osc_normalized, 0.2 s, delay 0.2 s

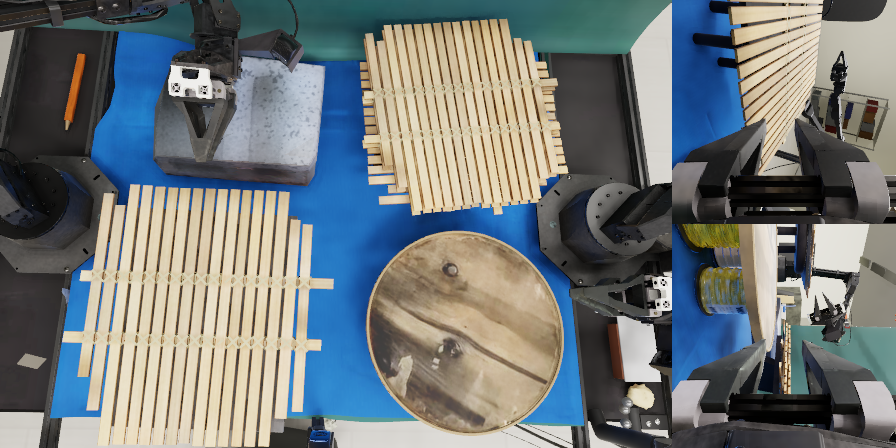R -125 -387 124, 0 100 -1, -1 1 100, 28. L 34 170 252, -92 1 -39, -39 0 92, 23. Camera -184 28 791, 23 -5 -97, 2 -100 5

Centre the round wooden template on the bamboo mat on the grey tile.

[-0.011, -0.001, -0.002, -0.001, 0.004, 0.005, 0.09, 0.001, -0.002, 0.001, 0.000, 0.000, 0.000, 0.20]
